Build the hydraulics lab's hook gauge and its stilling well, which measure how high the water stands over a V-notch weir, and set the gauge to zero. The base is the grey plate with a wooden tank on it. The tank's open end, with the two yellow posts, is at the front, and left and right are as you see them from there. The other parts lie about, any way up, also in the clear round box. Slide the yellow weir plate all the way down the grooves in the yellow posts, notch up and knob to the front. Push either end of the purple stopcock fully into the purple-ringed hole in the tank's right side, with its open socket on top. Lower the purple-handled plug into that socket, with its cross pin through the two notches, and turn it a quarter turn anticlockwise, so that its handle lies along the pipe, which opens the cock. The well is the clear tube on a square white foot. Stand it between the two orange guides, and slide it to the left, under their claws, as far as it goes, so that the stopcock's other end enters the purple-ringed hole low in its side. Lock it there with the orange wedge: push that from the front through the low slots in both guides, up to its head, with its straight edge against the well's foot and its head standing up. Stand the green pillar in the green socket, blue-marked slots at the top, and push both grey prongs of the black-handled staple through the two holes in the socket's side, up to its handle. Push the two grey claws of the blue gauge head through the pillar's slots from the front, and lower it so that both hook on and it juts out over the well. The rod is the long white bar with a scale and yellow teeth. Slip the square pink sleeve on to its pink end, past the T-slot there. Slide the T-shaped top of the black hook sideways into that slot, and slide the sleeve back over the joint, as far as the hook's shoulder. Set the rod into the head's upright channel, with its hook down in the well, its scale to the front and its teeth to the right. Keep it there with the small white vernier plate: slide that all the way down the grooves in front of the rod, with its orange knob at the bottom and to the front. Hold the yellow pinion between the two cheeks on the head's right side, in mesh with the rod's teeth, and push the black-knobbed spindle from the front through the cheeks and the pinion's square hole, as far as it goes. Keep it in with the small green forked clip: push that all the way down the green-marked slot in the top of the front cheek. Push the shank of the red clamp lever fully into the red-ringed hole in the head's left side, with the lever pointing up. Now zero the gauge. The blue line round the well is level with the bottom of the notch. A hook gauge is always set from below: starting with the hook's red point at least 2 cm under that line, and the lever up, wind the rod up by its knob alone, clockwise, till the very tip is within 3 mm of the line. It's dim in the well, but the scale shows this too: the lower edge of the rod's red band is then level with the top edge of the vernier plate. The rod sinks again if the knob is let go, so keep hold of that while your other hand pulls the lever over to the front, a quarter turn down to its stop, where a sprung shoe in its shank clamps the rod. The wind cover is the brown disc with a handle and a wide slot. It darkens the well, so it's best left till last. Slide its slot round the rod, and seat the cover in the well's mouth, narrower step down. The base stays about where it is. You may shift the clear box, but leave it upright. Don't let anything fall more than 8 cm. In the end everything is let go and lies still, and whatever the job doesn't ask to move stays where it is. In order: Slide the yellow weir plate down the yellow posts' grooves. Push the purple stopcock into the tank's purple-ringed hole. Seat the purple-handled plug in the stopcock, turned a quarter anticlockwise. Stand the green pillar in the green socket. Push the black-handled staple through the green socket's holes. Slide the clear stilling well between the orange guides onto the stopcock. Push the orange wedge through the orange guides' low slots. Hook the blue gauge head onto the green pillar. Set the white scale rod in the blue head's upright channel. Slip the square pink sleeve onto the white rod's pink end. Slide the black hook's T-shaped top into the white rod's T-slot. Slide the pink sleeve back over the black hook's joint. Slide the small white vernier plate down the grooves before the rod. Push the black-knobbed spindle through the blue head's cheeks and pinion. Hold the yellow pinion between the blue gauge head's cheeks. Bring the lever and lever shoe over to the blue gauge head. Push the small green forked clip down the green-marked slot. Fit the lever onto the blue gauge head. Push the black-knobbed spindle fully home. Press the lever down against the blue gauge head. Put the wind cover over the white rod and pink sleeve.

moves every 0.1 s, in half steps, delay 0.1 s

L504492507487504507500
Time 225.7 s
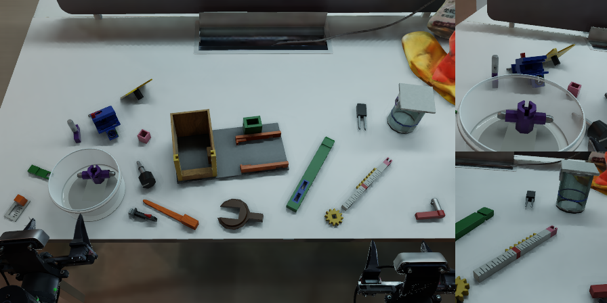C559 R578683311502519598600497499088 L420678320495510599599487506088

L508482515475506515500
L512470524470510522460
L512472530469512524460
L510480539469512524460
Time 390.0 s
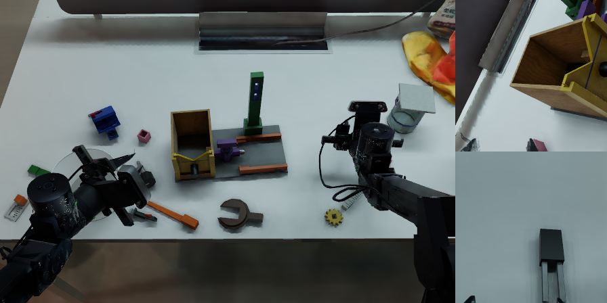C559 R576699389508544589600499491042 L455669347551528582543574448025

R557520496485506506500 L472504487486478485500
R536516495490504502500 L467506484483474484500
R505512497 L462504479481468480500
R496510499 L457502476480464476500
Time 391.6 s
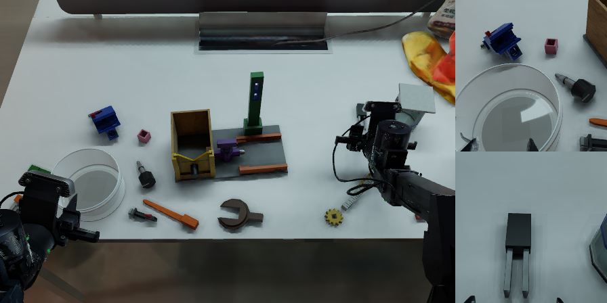C559 R584702389509550586599501489042 L427665325507549587598515484025

L474502480488484486500
L477500483491488490500
L480500486492490494500
L483500490493492496500
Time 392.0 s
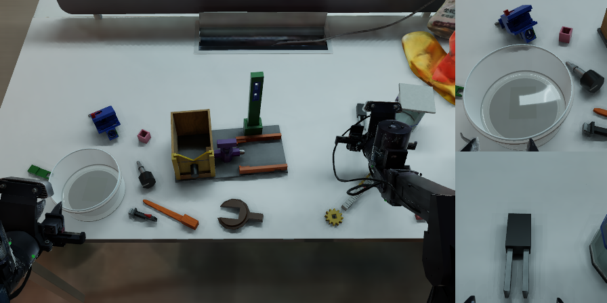C559 R584702389509550586599501489042 L422664321502553585600506494025

L485500491495492495500
L485500491495492495500
L485500491495492495500
L485498491495494495500
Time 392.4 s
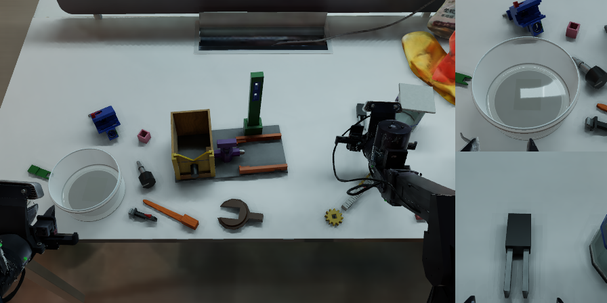C559 R584702389509550586599501489042 L419664319500555583600502498025

L490500494
L496502499
hold
hold
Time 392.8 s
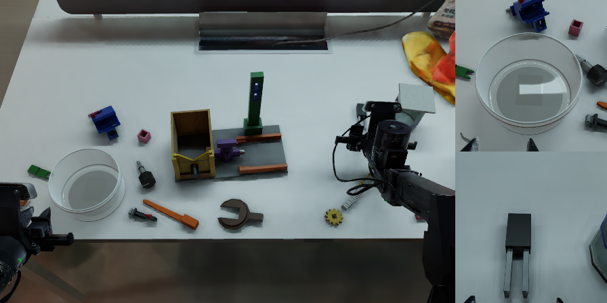C559 R584702389509550586599501489042 L418663318500557582600500500025

hold
hold
hold
hold
hold
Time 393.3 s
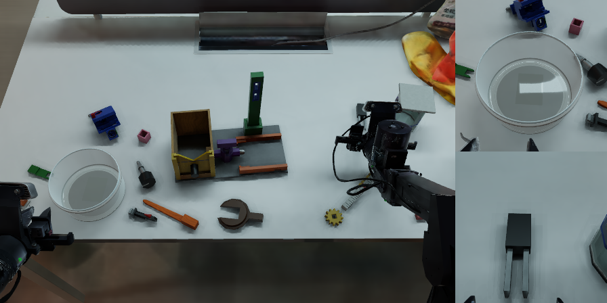C559 R584702389509550586599501489042 L418664318500557582600500500025

hold
R503514526
R505526546
R505530544
R503524536
R502516532
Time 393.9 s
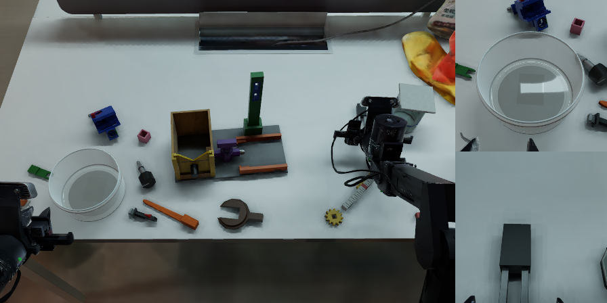C559 R585706396509550586599501488042 L418664318500557582600500500025

R501514529
R500510516
R501508512
R501506512
